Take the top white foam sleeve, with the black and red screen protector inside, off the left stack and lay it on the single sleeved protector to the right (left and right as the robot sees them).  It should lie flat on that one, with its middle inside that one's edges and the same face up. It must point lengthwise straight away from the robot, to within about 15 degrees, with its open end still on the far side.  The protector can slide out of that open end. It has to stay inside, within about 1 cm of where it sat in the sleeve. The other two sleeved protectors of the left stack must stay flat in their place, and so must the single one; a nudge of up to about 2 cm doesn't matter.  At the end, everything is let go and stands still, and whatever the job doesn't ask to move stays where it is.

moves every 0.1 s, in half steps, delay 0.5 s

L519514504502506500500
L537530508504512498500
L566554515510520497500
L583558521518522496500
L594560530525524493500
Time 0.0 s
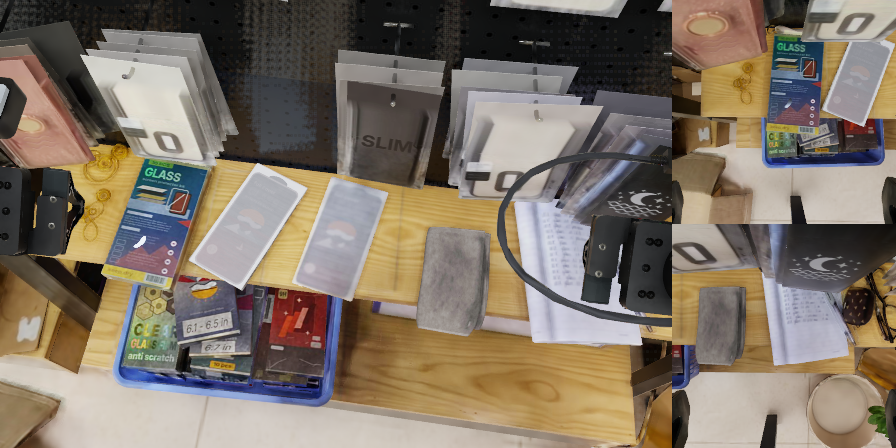C566 R566628295506589545599501485098 L427630307506586551599499490098

L597558542529524491500
L596564550531524491500
L597564558533526488500
L585554559533522488500
L575542560531520487500
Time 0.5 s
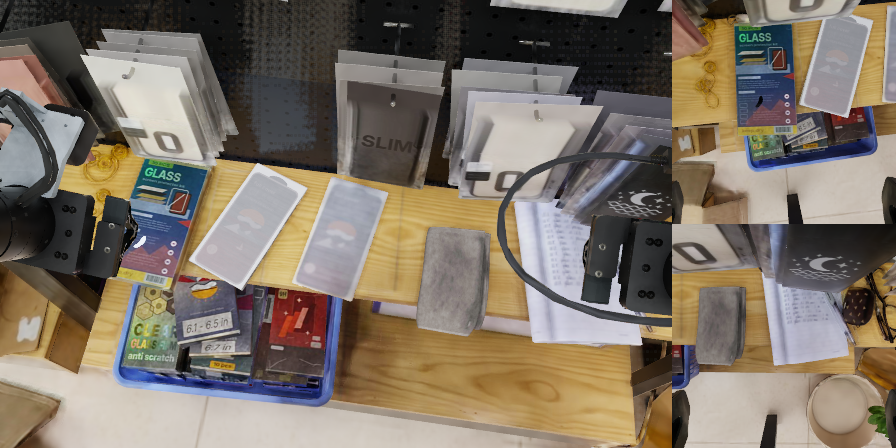C566 R566628295506589545599501485098 L440644308515586548596498473098

L558532558527514489500
L550534553521512490500
L539526544515508492500
L532518537513506493500
L523506528511504493500
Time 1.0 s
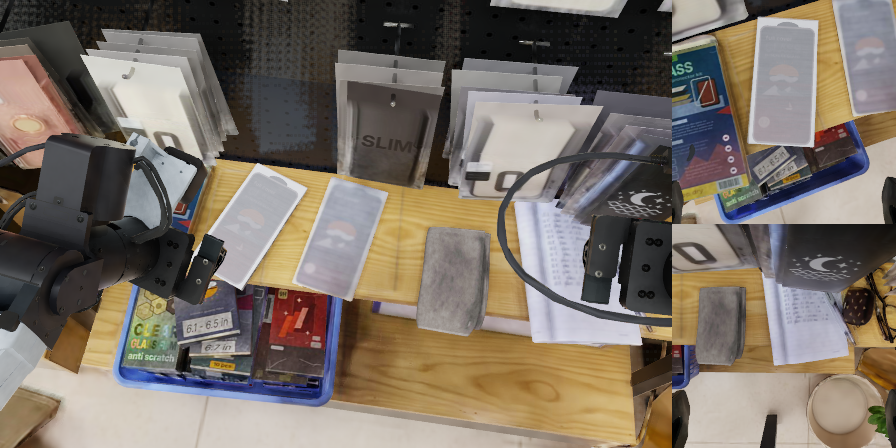C566 R566628295506589545599501485098 L457663313527581552590498456098

L516500516508504495500
L513496509506504495500
L513496505504504496500
L511498505
L510500503
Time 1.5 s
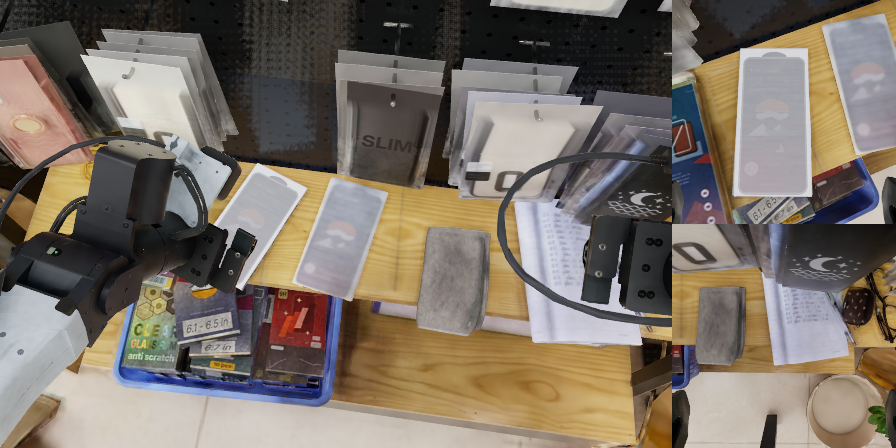C566 R566628295506589545599501485098 L462670320531577556588499452098

L510500503
L510500503
L510500501
L510500501
L510500501
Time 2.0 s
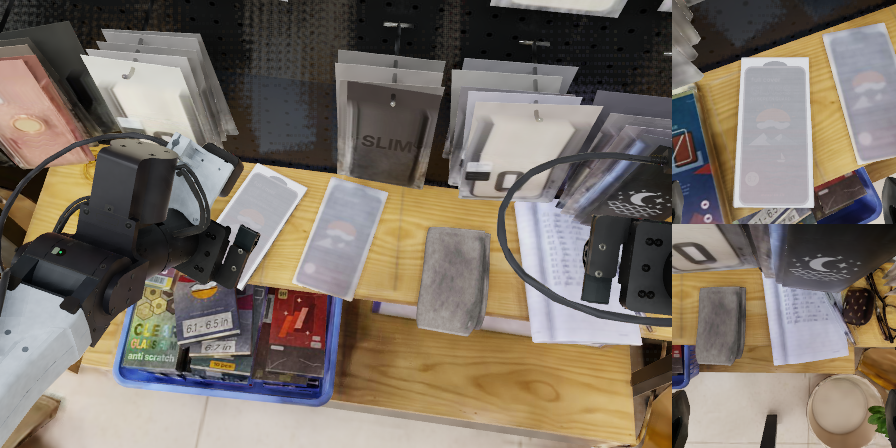C566 R566628295506589545599501485098 L463669322531575558588500452098

L510500501
L510500501
L510500501
L508502499
L506502499
L504502500
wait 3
L498518502500492500500
L496538504500484500500
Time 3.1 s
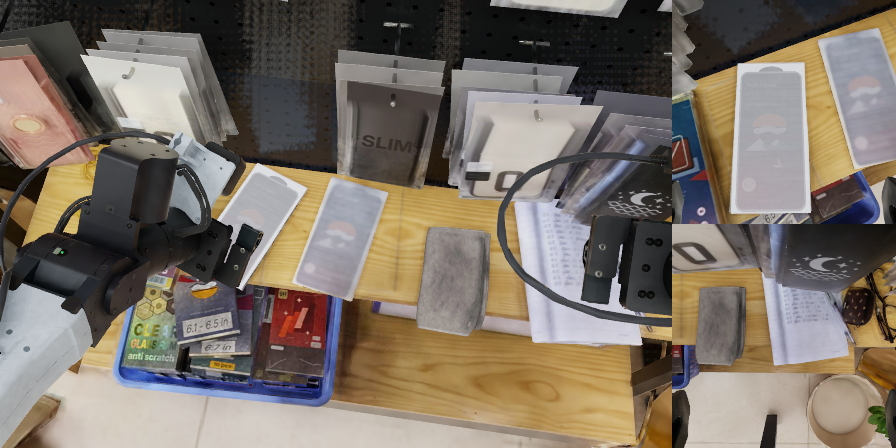C566 R566628295506589545599501485098 L464669322533575558587499451098

L491570511500470500500
L484590522500456502500
L481582530504450502500
L482562538510450501500
L482536542514462499500
L484526540514472499500
L483518534512480499500
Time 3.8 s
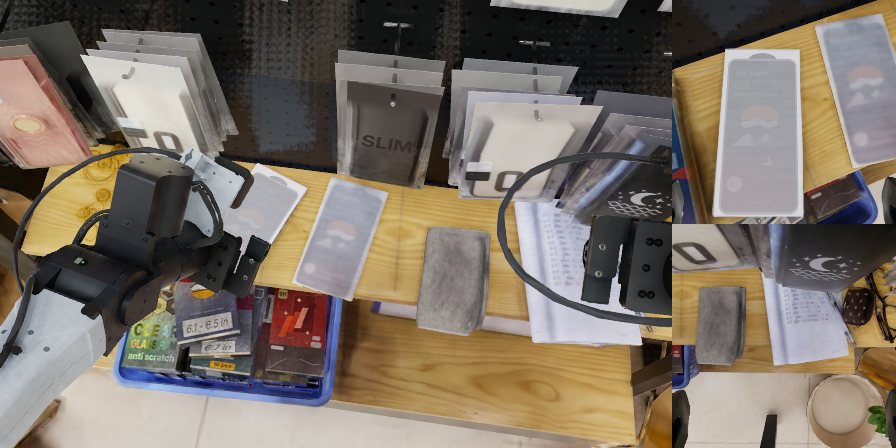C566 R566628295506589545599501485098 L465680320530577556590497456098

L485518526510484499500
L484508522508486501500
L484500518506486501500
L484494516506488501500
L483494512504488502500
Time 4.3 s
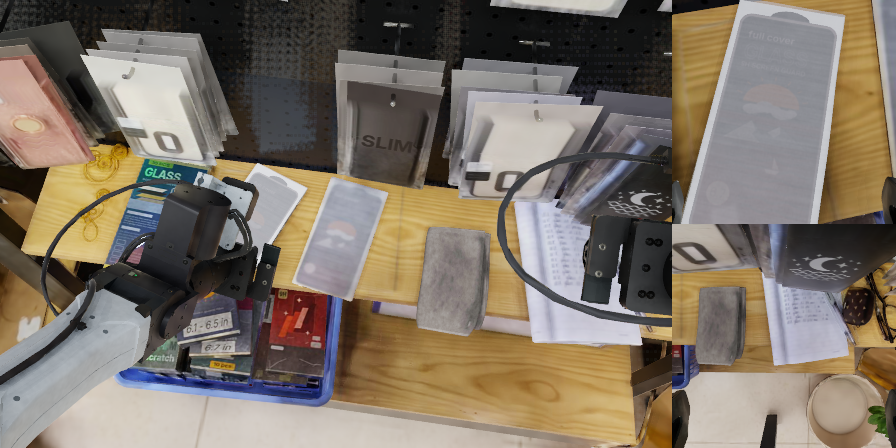C566 R566628295506589545599501485098 L465693323521577560595498470098

L483496510504488502500
L483498508502488504500
L483498508502488504500
L481498508502488504500
L481498508502488504500
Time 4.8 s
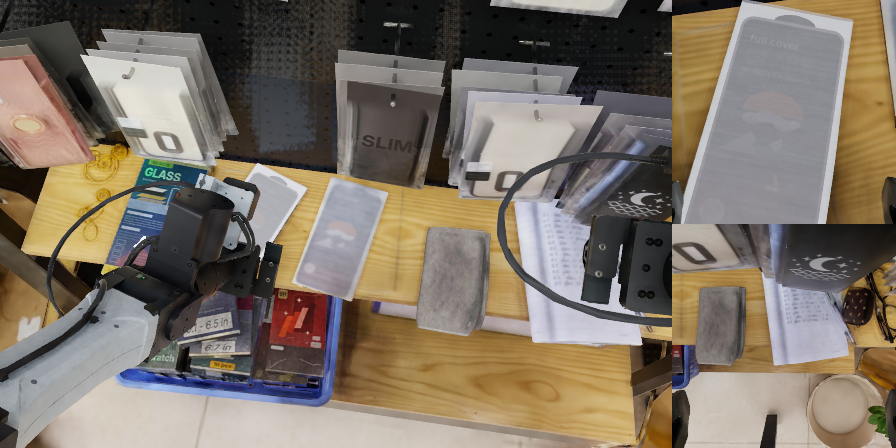C566 R566628295506589545599501485098 L466695325521575562596497471098

L481498508502488504500
L481498508502488504500
L481498508502488504500
L483498508502488502500
L485498506502490502500
L490500503502494502500
L492500503
L492500503
L492500503
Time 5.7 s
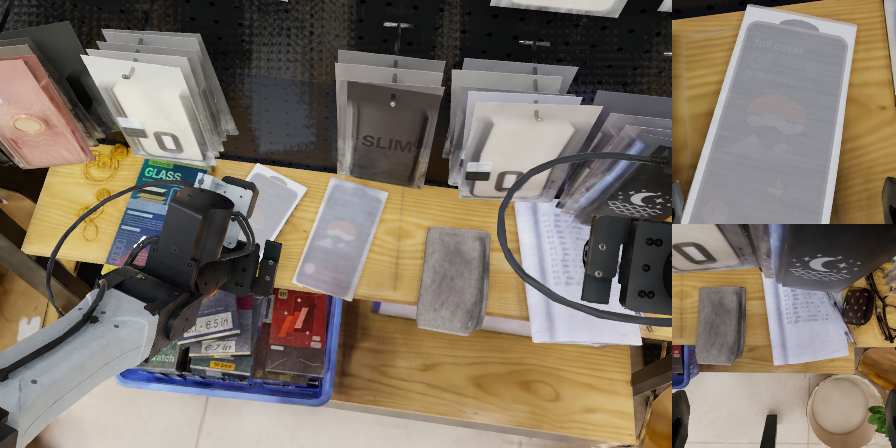C566 R566628295506589545599501485098 L465694325519575563596498473098

L494500503
L494500501
L494500501
L494500501
L494500501
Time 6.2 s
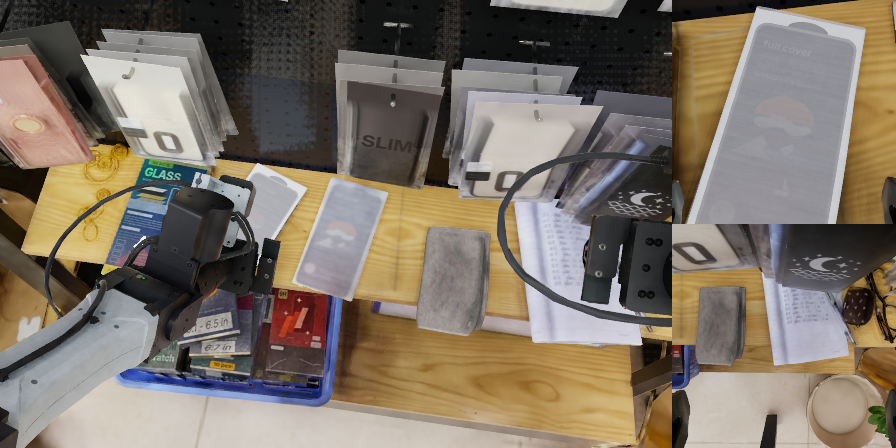C566 R566628295506589545599501485098 L464694326518574564597499475098

L494500501
L494500501
L496500500
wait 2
L496508504
L497514508500498500500
L495520511
L495516509
L495512511
L497510512
L497514512
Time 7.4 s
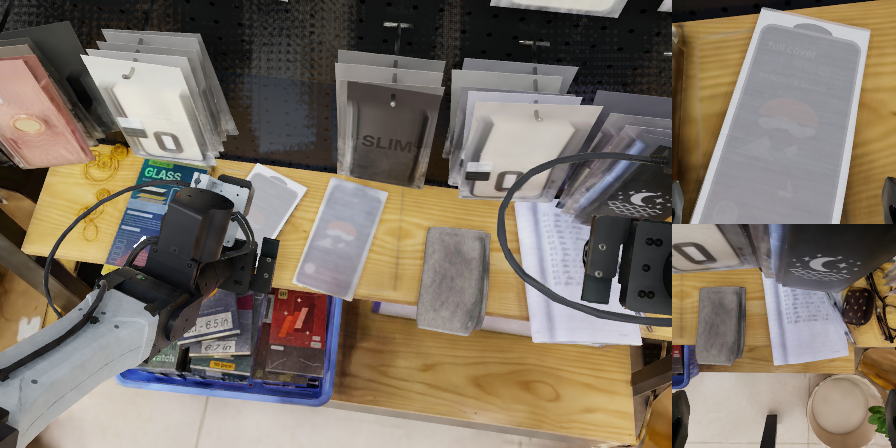C566 R566628295506589545599501485098 L464695326517574565597499475098

L499516510
L497510508
L497504506
L496500504
L496500504
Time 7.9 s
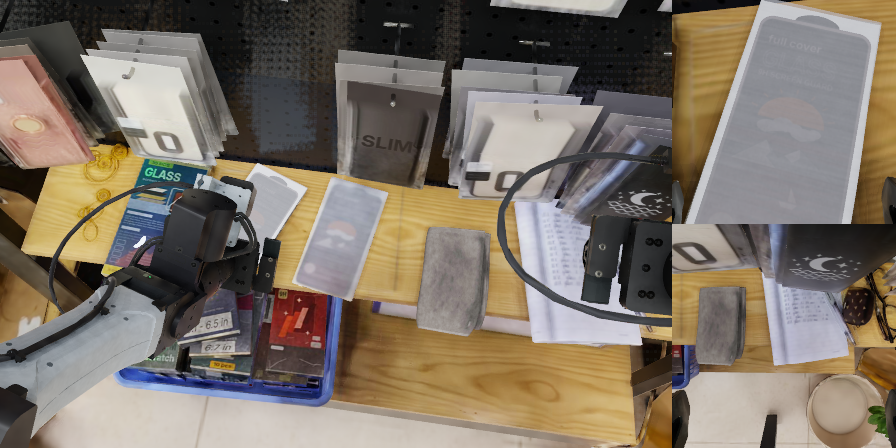C566 R566628295506589545599501485098 L464698327517575564597499476098

L496502504
L496502502
L494502503
L494502503
L496502502
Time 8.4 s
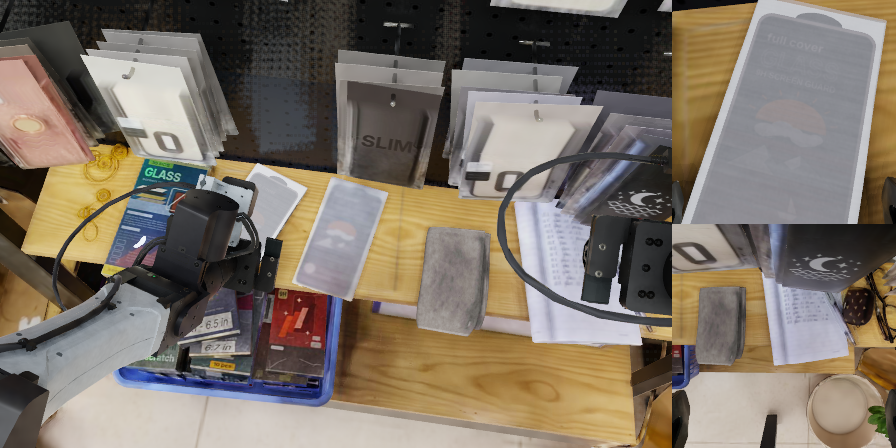C566 R566628295506589545599501485098 L464699328517574565597499476098

L494502503
L496502502
L496502502
L496502502
L496502502
L494502503
L496502502
L496502502
hold
hold
L500506502
L502512504
L502512504
L500506502
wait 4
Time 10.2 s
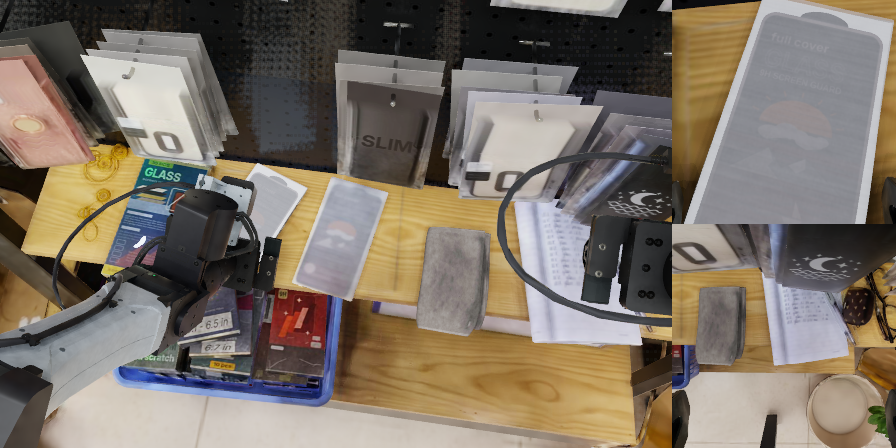C566 R566628295506589545599501485098 L464701328516575565597499476098

L506500499
L512498497500502500500
L517498494500504500500
L521498494500506500500
L519498494
L521498494500506500500
L523500492500506500500
L521498492500506500500
L519500494
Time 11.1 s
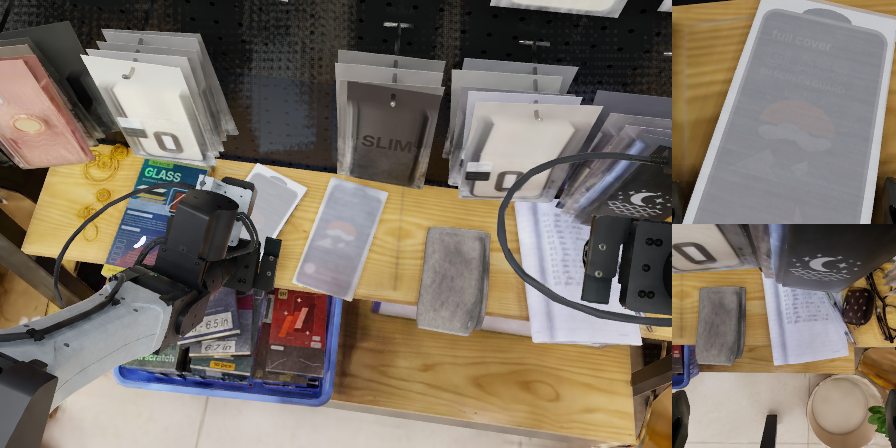C566 R566628295506589545599501485098 L464701328516574565597499476098

L514500495
L514498497
L514498497
L514498497
L514500497
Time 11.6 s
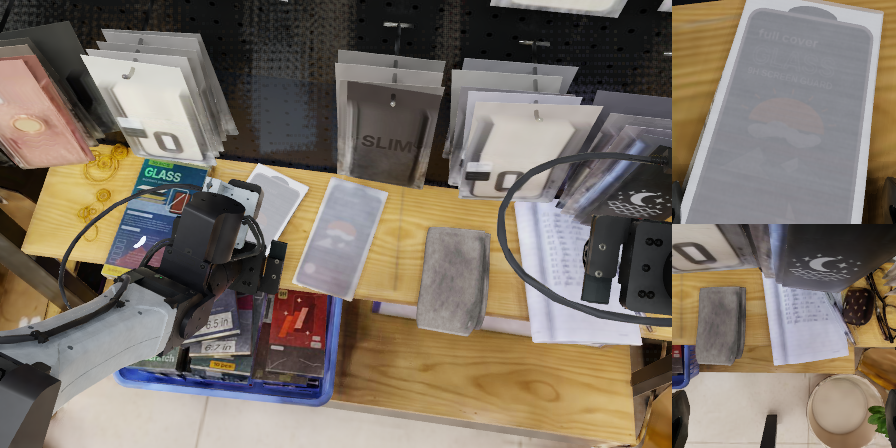C566 R566628295506589545599501485098 L466701328518574564597499474098

L514500497
L510500497
L508500497
L508500497
L508500497
L508500497
L508500499
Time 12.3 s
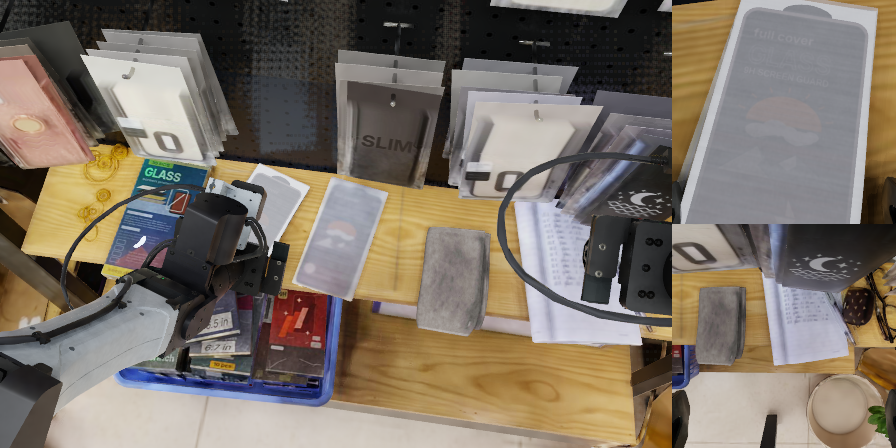C566 R566628295506589545599501485098 L466701327518574564596499474098

L506500499
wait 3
L500498502500506498500
L498496504502514498500
L499496506504522498500
L499496508506528497500
L501498506506530497500
L504500504506530497500
L506502499504524498500
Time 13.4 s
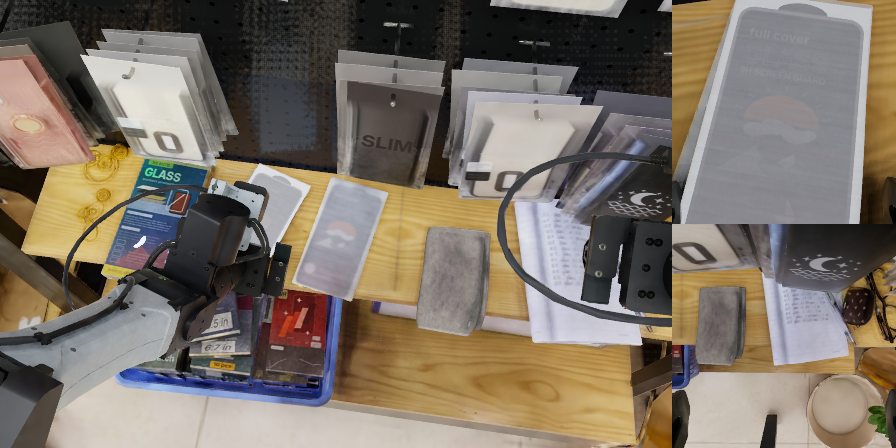C566 R566628295506589545599501485098 L467701327519574564596499472098

L506502497502518498500
L504502498500512498500
L502502498500510498500
L500502498500508498500
L498502500500506498500
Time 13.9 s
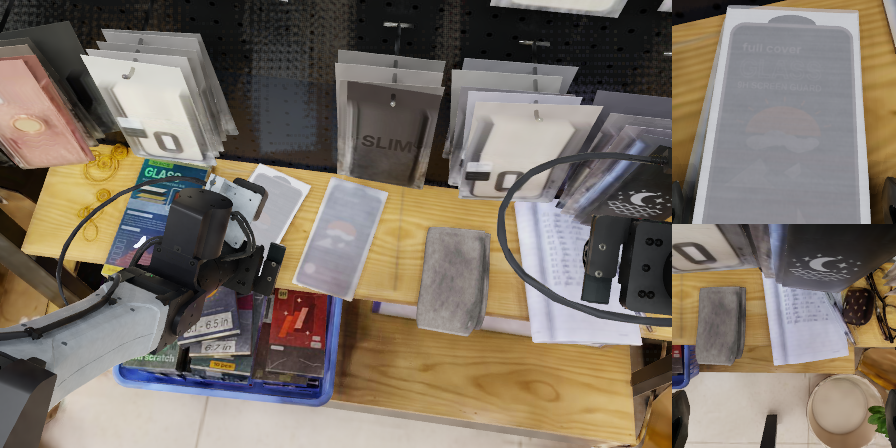C566 R566628295506589545599501485098 L467700329527572563592500461098

L498500500500506496500
L498500500500506496500
L498500500500506498500
hold
hold
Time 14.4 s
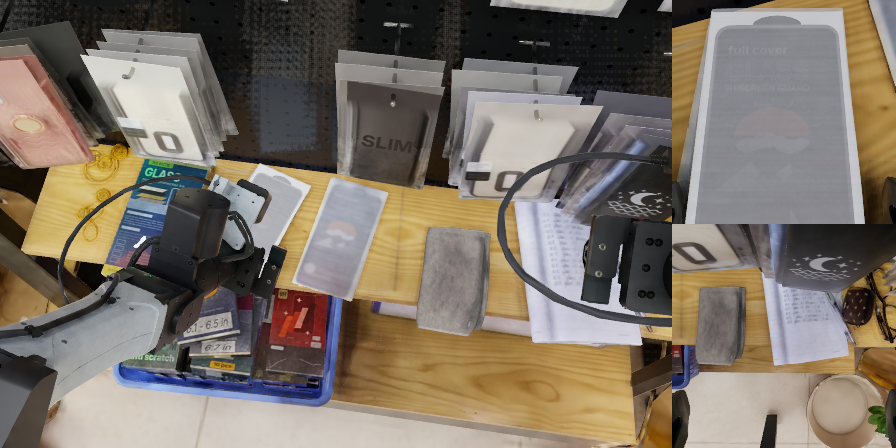C566 R566628295506589545599501485098 L468701329529572562591500458098

L500500500500502498495
L500500500500500500495
L500500500500500500495
L500500500500500500495
L500500500500500500495
L498500500500500500495
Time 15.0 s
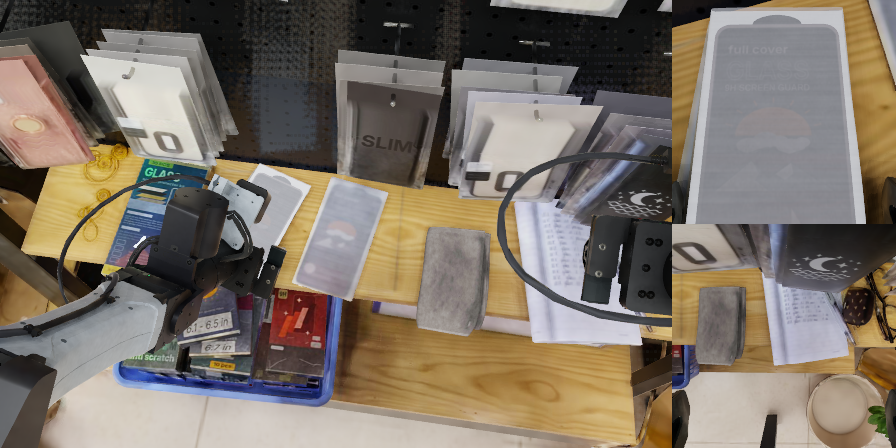C566 R566628295506589545599501485098 L467701329530572562590500457096

L498500500500500500495
L498500500500500500495
L500500500500500500495
L500500500500500500495
L500500500500500500495
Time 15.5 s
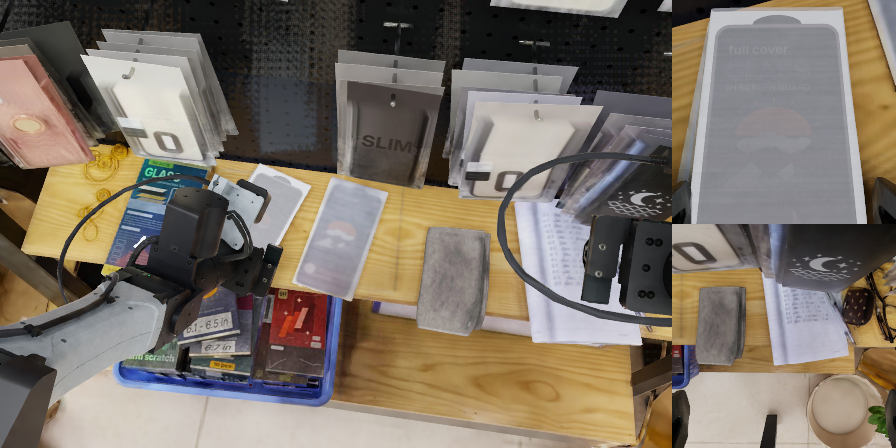C566 R566628295506589545599501485098 L467701329530572562590500457087

L504490498502500500495
L507480493506500497508
L521470492508494497500
L537462486510490495500
L561456486510480495500
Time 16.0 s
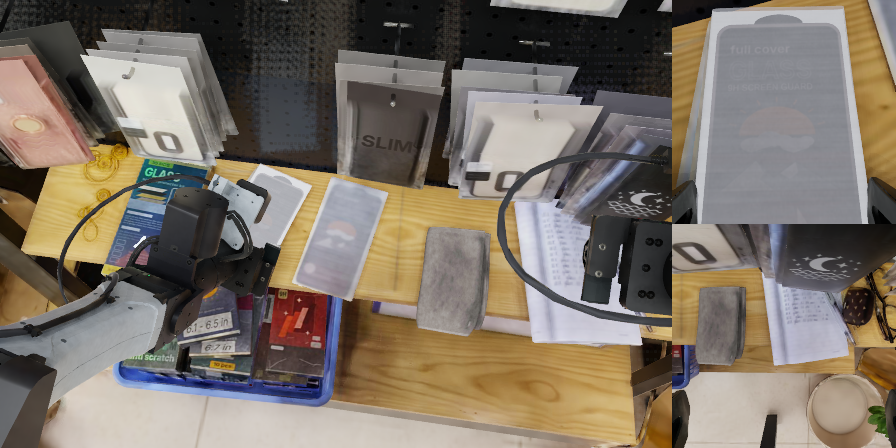C566 R566628295506589545599501485098 L467701329530572562590500457083

L567454487508466495500
L550458497506464497500
L549460507504458498500
L547472509502454500500
L539488504498458502500
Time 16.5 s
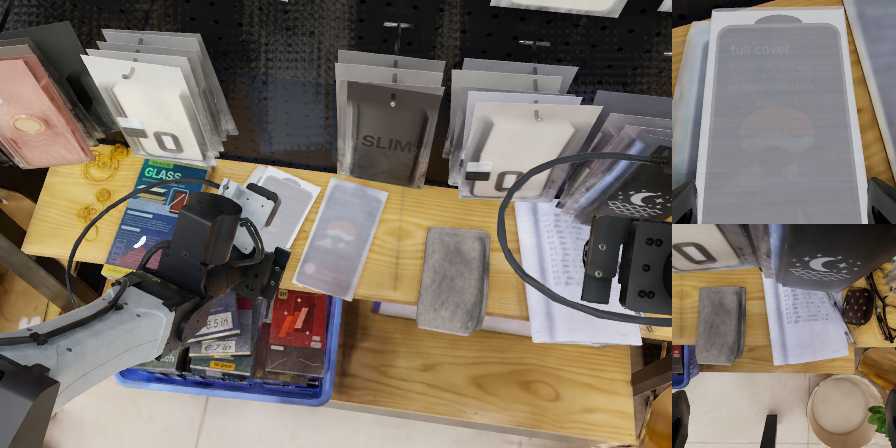C566 R566628295506589545599501485098 L474699326530571563591500458083

L536502496496464502500
L520508498496468504500
L518508502498472504500
L520504502498478504500
L516500502500480504500
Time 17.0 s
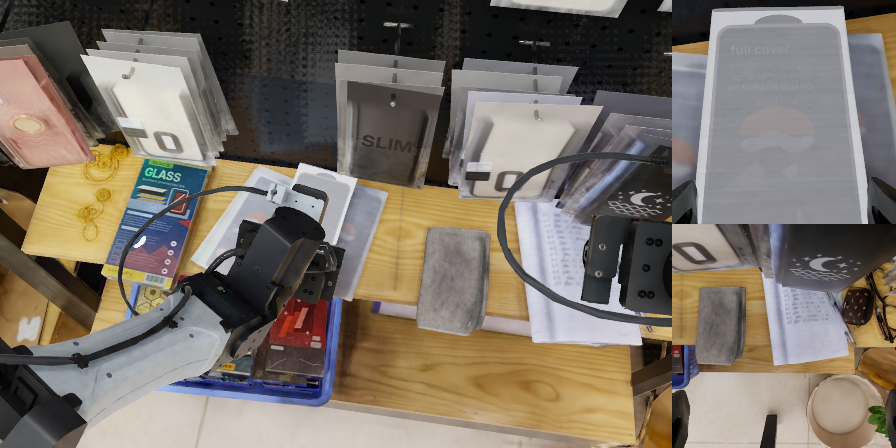C566 R566628295506589545599501485098 L490694324522569569596498472083

L508496503500484504500
L502498502500488504500
L498502502501490506500
L500506504501492506500
L502508504501494506500
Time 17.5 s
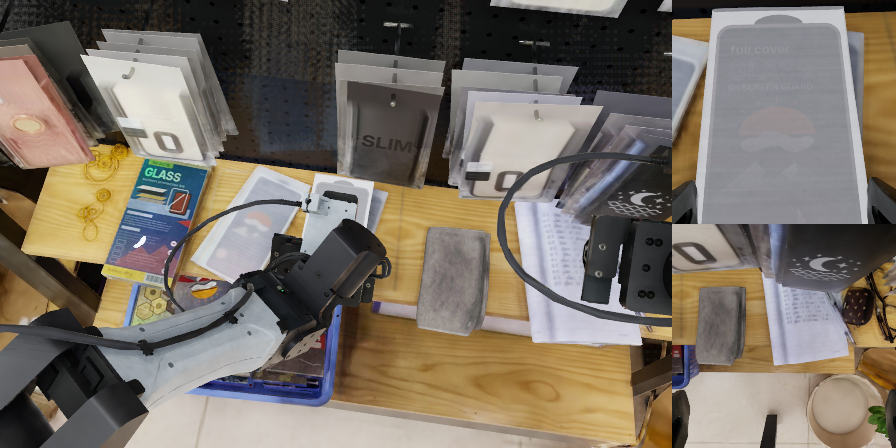C566 R566628295506589545599501485098 L497697323513571569599497484083

L505506506500494504500
L505500506500496504500
L505492508
L503490506
L501490506
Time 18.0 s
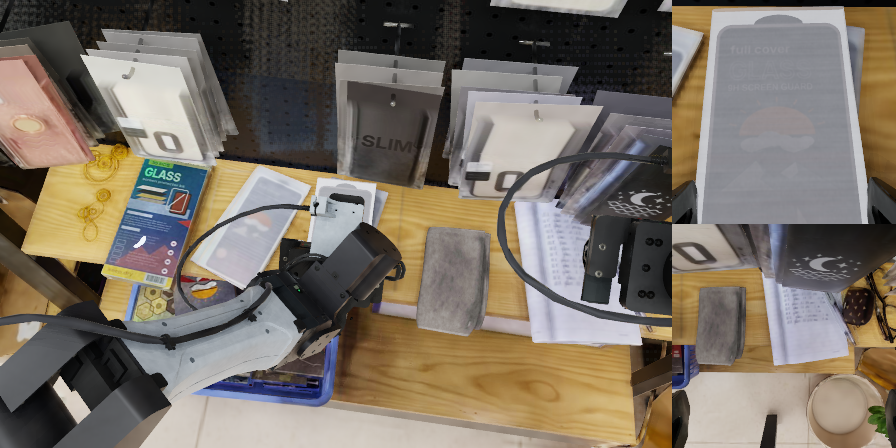C566 R566628295506589545599501485098 L498700322510573568599498487083

L500492504
L500492504
L500490504
L500490504
L500492504
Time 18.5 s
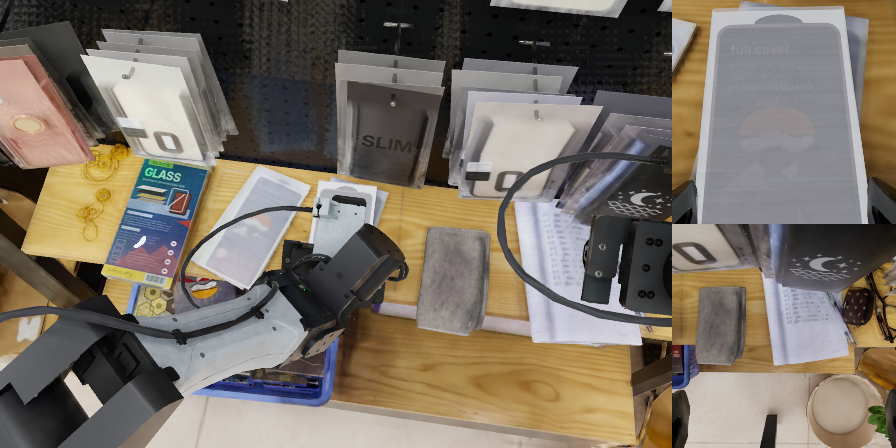C566 R566628295506589545599501485098 L498701322510573568599498488083

L500490504
L500492504
L500492504
L500492504
L500490504
L500492504
L500492504
L498494502
L498496502
L498496502
L498496502
L498494502
L498494502
L498494502
L498494502
L498496500
L496496500
L496498500
L496498500
L496504500
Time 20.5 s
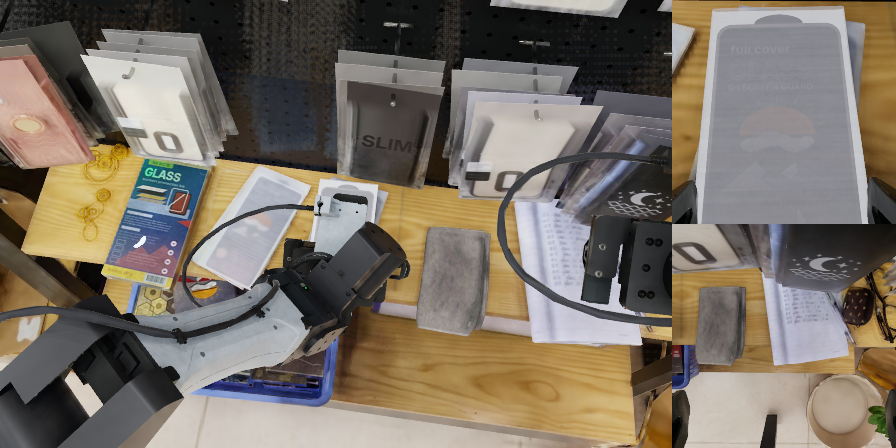C566 R566628295506589545599501485098 L498700323510573568599498488083

L496508500
L496508500502498502516
L496504502502498502516
L498500502502498502509
hold
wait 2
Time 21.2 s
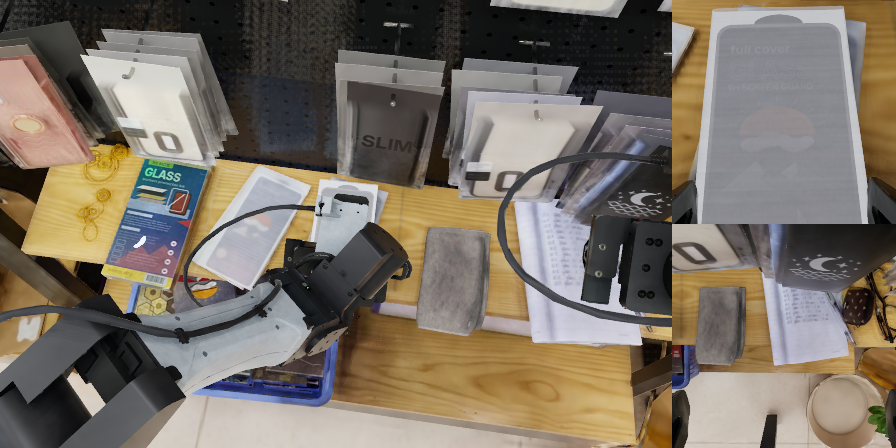C566 R566628295506589545599501485098 L498701323509573567599499488089

L498488498
L497478492
L492456479
L486434465
L481414454
L474406446
L461422438
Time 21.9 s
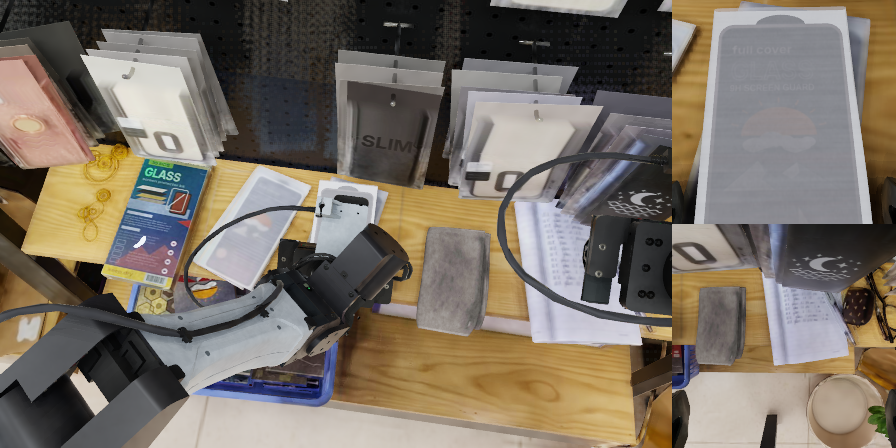C566 R566628295506589545599501485098 L498701322508573568599499489098

L450442429498496504500
L452472445497496506500
L460492464495496509500
L468504481495496507500
L472506487497496506500
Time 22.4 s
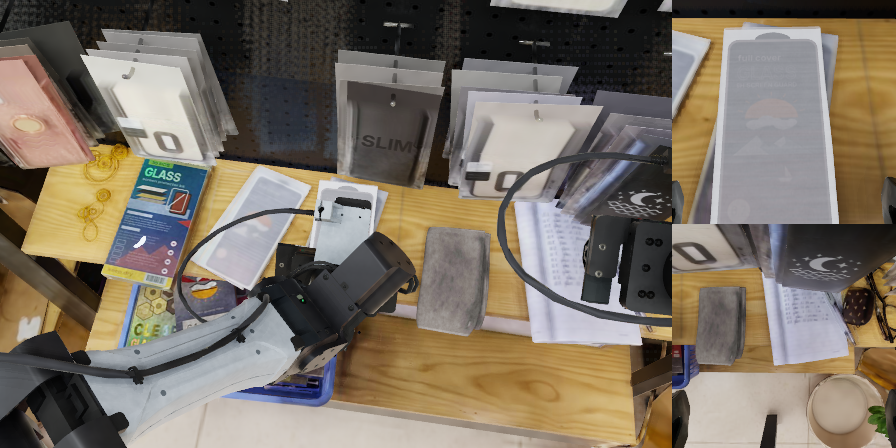C566 R566628295506589545599501485098 L499687316511571570599497487098

L477502488
L477502490
L479502490
L479502490
L479502490
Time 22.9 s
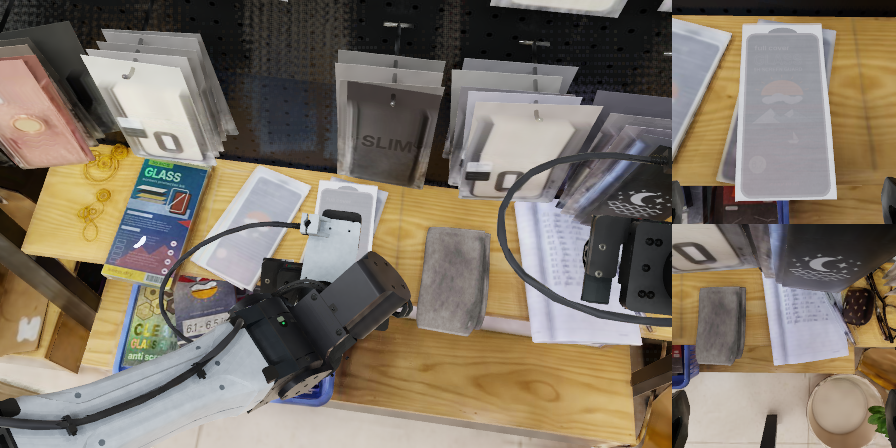C566 R566628295506589545599501485098 L496683310510572569599497488098

L479502490
L479502490
L479502490
L483498492
L489494495
L496492498
L496496498
L496496498
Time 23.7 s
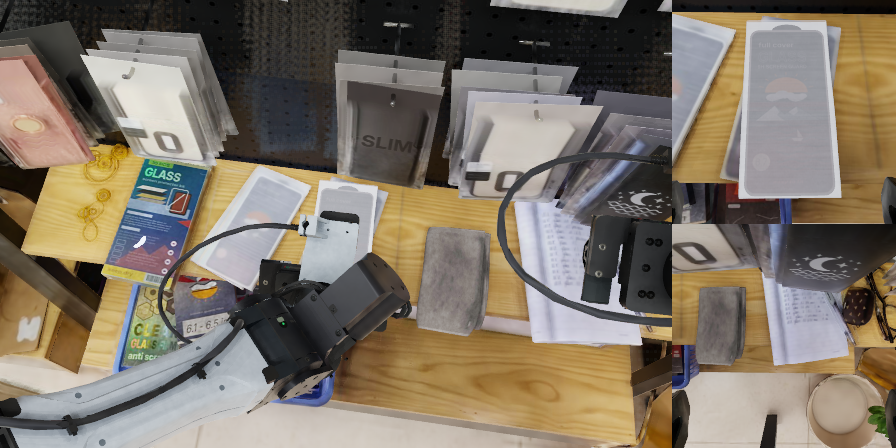C566 R566628295506589545599501485098 L494684309508572569599499489098

L498496498
L498496498
L498496500
L498496500
L498496500
L498496500
L498496500
L498496500
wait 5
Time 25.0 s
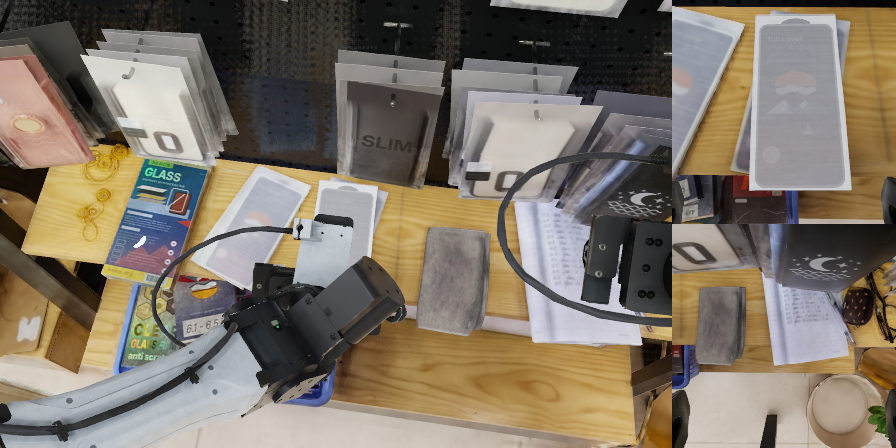C566 R566628295506589545599501485098 L493684309508572569599499489098

hold
hold
hold
hold
hold
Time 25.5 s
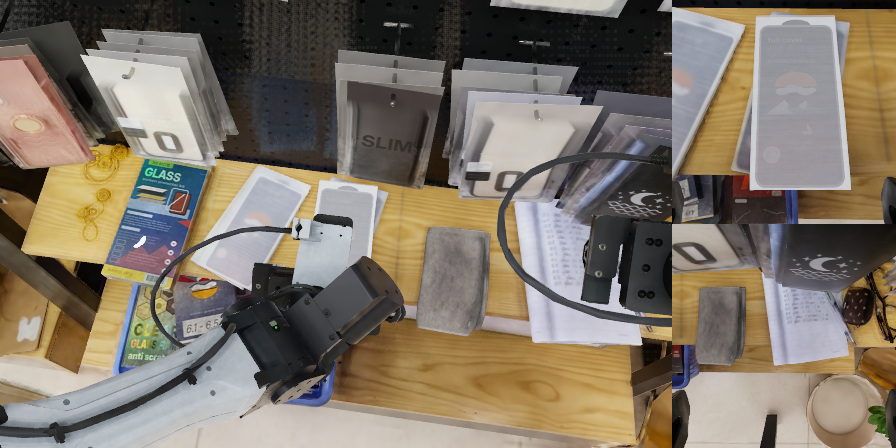C566 R566628295506589545599501485098 L493683309508572569599499489098

hold
hold
hold
hold
hold
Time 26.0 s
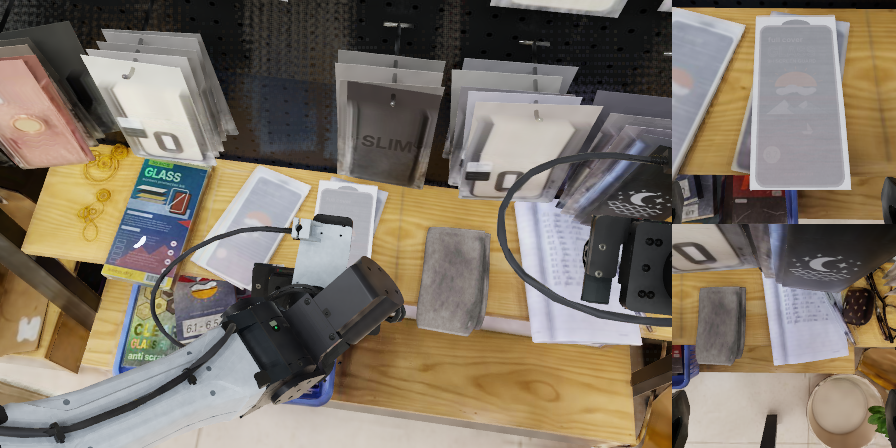C566 R566628295506589545599501485098 L493683309508572569599499489098

done
